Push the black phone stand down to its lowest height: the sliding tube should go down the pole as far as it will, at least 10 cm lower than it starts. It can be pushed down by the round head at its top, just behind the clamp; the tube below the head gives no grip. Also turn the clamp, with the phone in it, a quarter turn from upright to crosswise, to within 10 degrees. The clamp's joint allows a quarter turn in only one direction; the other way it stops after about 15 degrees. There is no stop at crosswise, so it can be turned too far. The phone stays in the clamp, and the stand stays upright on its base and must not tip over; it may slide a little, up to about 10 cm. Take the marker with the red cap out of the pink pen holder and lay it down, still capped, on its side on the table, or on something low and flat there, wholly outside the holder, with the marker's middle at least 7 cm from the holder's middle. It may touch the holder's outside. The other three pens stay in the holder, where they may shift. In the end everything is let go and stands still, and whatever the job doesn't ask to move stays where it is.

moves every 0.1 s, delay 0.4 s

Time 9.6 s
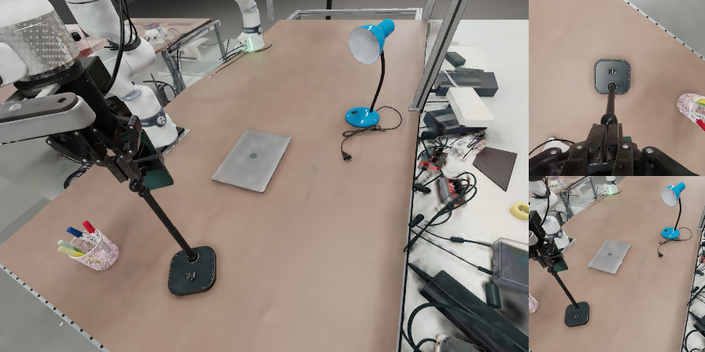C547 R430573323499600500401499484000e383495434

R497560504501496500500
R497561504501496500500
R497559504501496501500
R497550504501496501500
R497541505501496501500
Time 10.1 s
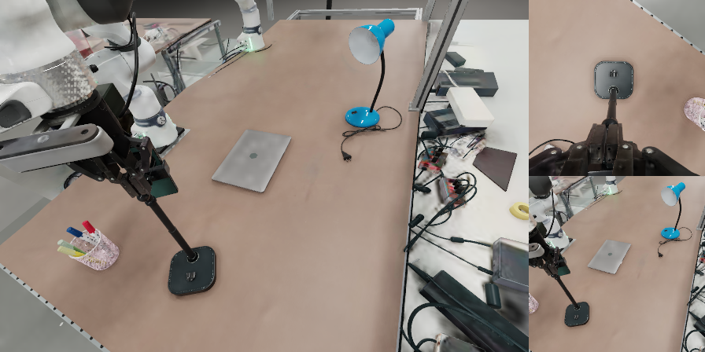C547 R430585322501600499401500484000e385496433

R497533505501496500500
R497527505501496500500
R497521506501496500500
R497517506501496500500
R496515506501496500500
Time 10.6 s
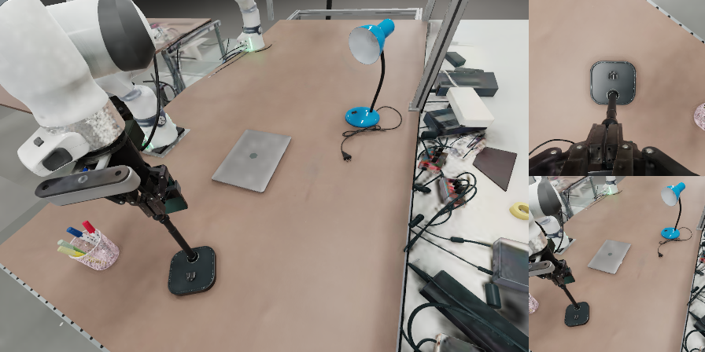C547 R430599321500600499401500484000e388497431

R496514506501496500500
R496514506501495500500
R496514506501495500500
R496514506501496500500
R497514506501496500500
R497514506501496501500
R496514506501496501500
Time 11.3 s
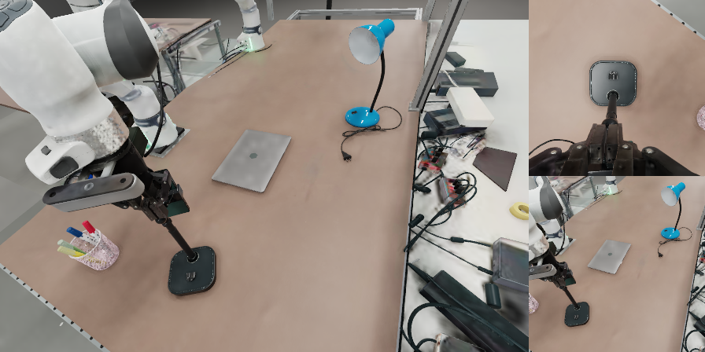C547 R431601321500600499401500484000e388498430

R496514506501496501500
R496514506501496501500
R496514506501496501500
R496517506501496501500
R496519507501496501500
R497519507
R497516507
R497516507
R497516507
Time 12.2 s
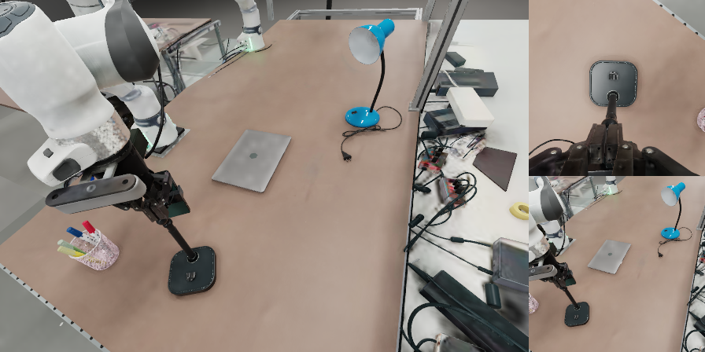C547 R430603321500600499402500482000e388498430

R497516507
R497516507
R497516507
R497516507
R497516507
R497516507
R497516507
R497516507
R497516507
R497516507
R497516507
R498505507
R499494507
R505484509
R511475511
R528471518
R543468524
R549469528
R549471531
R532476534
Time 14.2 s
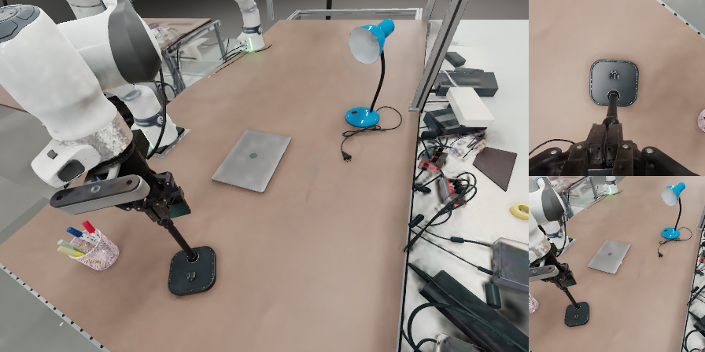C547 R432601322500600500402500480000e389498430

R515479536
R494484539
R480488543
R474491540
R476494533
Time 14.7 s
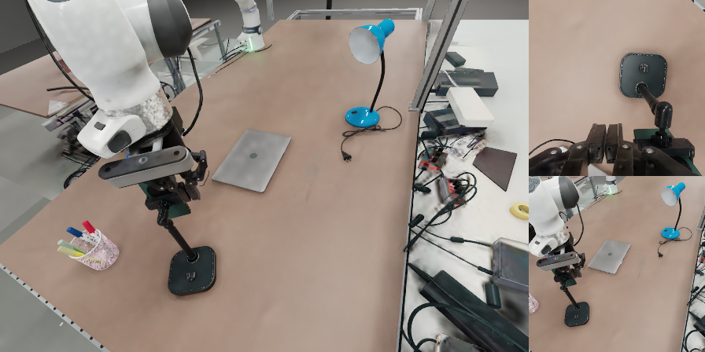C547 R450597331501600501402501479000e390497433

R484492524
R491491516
R495490511
R497489508497501500500
R498488507497501500500
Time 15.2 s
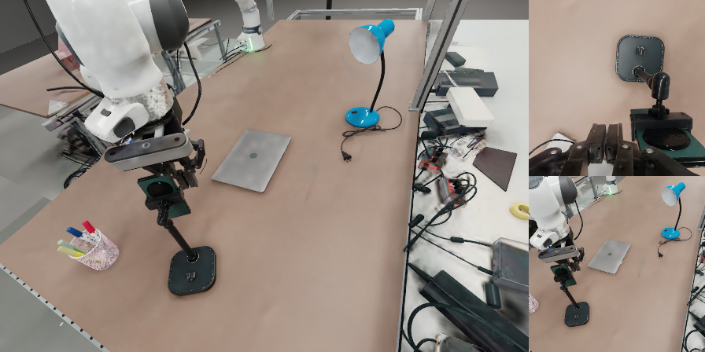C547 R443598341500600503402500479000e385494437

R498488507
R498487507
R498487507
R498487507
R498487508
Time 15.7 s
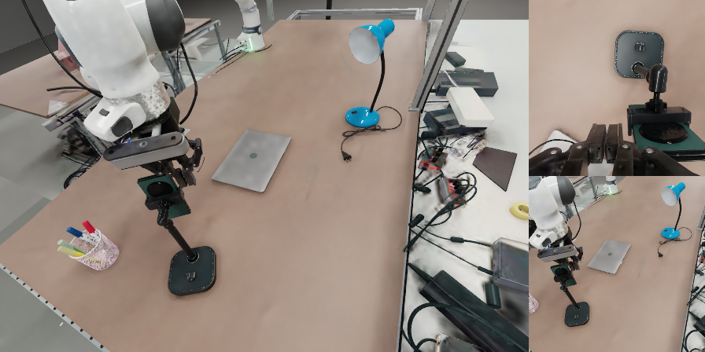C547 R443599341500600502402501479000e383493439

R498487508
R498488508
R498490507
R498492506
R499493505
R500495503
R500498501
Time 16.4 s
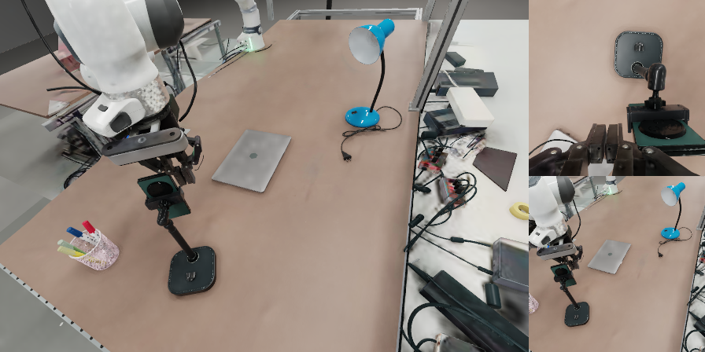C547 R443597342500600501402500480000e382493439

hold
hold
hold
R500500498
hold
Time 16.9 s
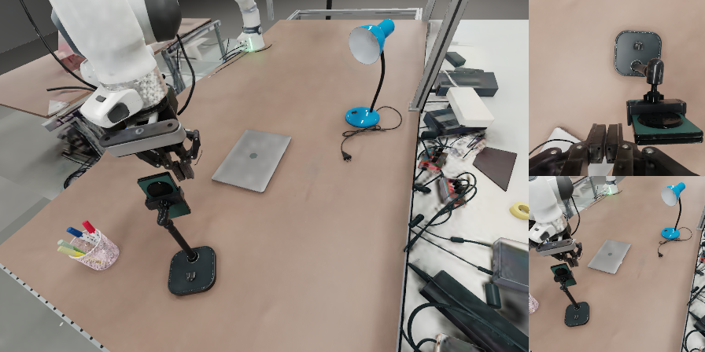C547 R443595343501600500402501480000e380492441

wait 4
R495496497
R490492496
R486487495
R483483496
R480481497
R476480497
R471482496
R467484495502498501500
R464489495502497501500
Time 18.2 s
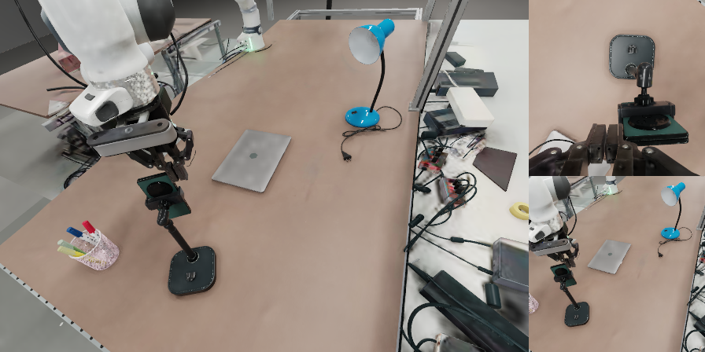C547 R439593341501600498402500482000e378492442

R463493494502497501500
R463498495502497500500
R464503496502497500500
R465508498502497500500
R466511498502496500500
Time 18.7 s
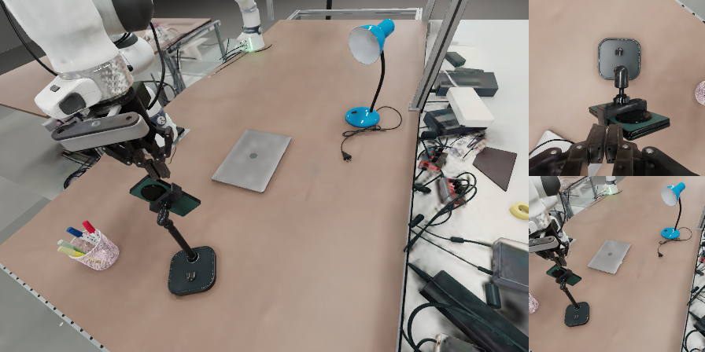C547 R429588338500600498401500483000e374491443

R471512498501496500500
R475513498501496500500
R479513499501497499500
R481513499500497499500
R482513498500497499500
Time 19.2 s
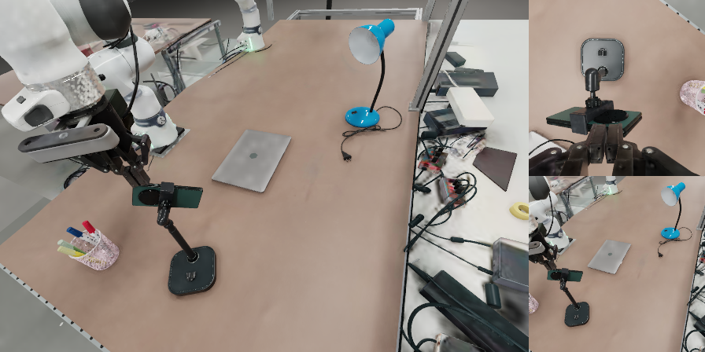C547 R419590336499600500401499483000e372491443

R483513498500497499500
R487509499501497499500
R491506500501497499500
R495503500500497499500
R496503500500497499500
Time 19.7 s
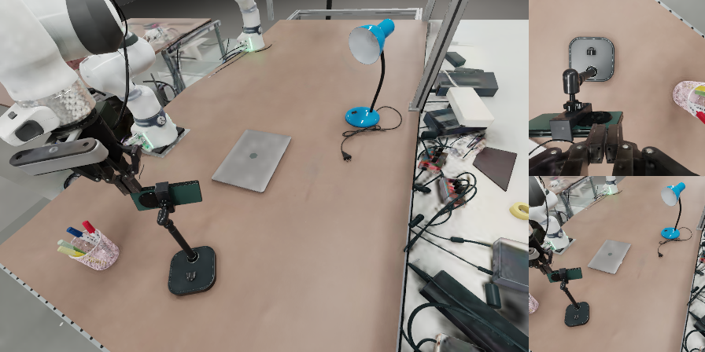C547 R413595335499600500401499483000e371491443

R496503500500497499500
R496503500500497499500
R496502500500497499500
R496502500500497499500
R497502500
R497501501
R498501501
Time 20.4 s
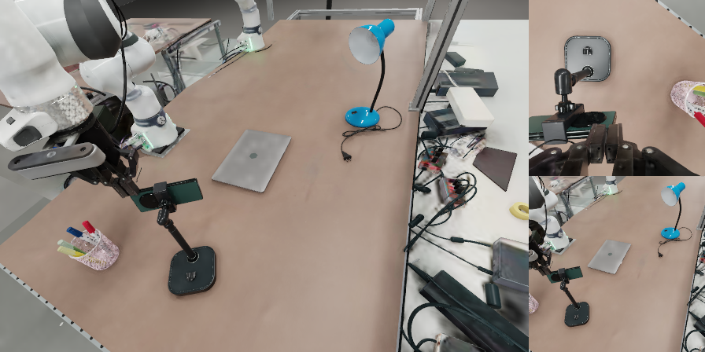C547 R411596335499600500402499482000e371491443

R498500501
R498500501
R498500501
R498500501
R498500501
R498500501
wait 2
R502499502
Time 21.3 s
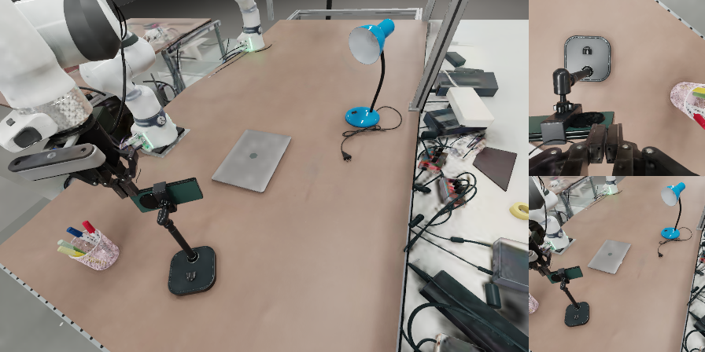C547 R411596334499600500402499481000e370491443

R503499501
R503499501
R502499500
R502499500
hold
